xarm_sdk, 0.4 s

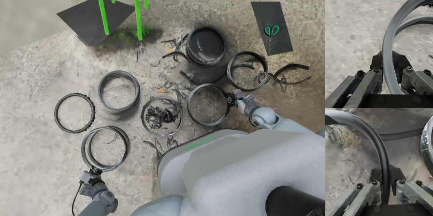R 225 -277 72, 58 8 -81, 14 -99 0, 13. L 126 611 108, 47 35 -81, 59 -81 -1, 16. Camera 224 146 1115, 6 -3 -100, -38 -93 1
right.set_servo_cartesian([224.8, -277.0, 71.9, 179.9, -35.8, 8.4])
right.set_gripper_position(105)
left.set_servo_cartesian([126.1, 610.6, 108.2, -179.6, -35.7, 35.8])
left.set_gripper_position(133)

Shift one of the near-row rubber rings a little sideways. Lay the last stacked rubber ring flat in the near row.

right.set_servo_cartesian([225.9, -276.0, 73.2, 180.0, -36.0, 8.3])
right.set_gripper_position(0)
left.set_servo_cartesian([127.8, 608.5, 108.6, -179.9, -35.7, 35.9])
left.set_gripper_position(0)
